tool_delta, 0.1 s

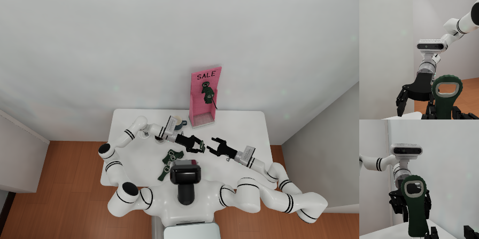R 156 1045 390, -84 15 52, 52 -1 85, 48. L 96 1021 360, 92 23 -31, -31 -1 -95, 30. Camera 1411, -1 89 46, 100 1 0

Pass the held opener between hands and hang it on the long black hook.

R504461484523492496502 L500500500500500500470
